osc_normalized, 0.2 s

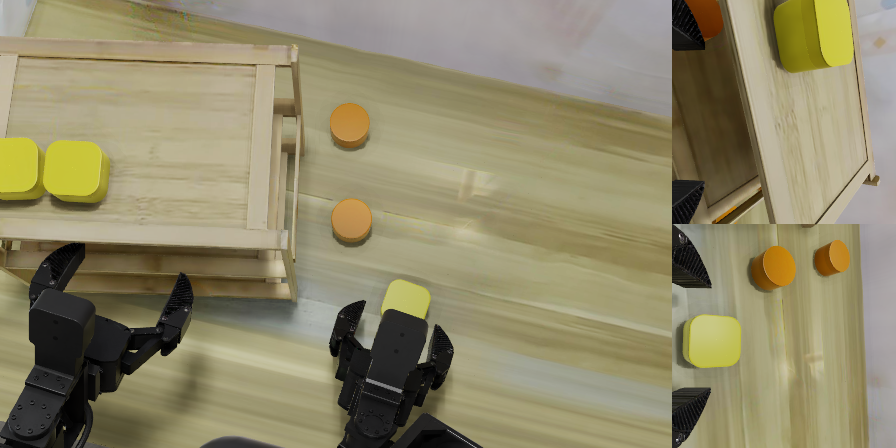R 263 -61 65, 64 -11 -76, -17 -99 0, 87. L 274 234 211, 81 -11 -57, -15 -99 -2, 105. Camera 158 -1 1207, 18 3 -98, 15 -99 0

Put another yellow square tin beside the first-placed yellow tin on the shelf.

[0.004, -0.012, -0.027, 0.009, 0.000, -0.018, -0.67, 0.000, 0.000, 0.000, 0.000, 0.000, 0.000, -1.00]
